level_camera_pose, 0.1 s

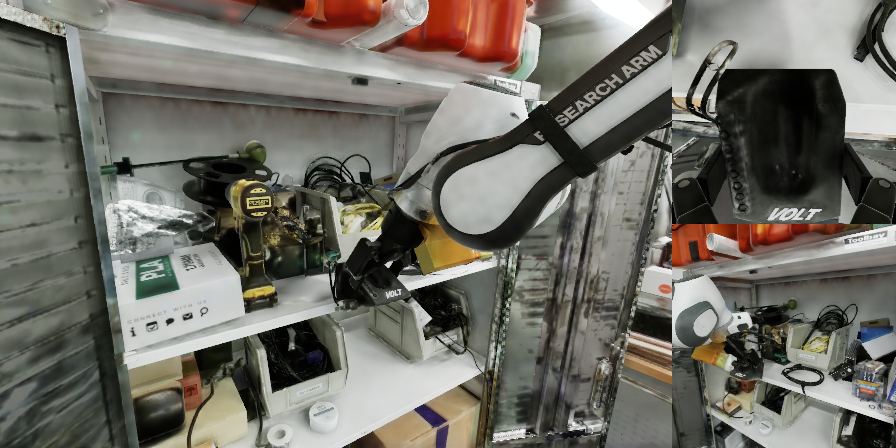R 67 220 537, -33 85 41, 81 4 58, 85. Camera 275, 0 22 98, 100 -1 0
R517555384467585541581504558085

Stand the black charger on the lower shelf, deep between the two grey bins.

R527560378472588538585504553045
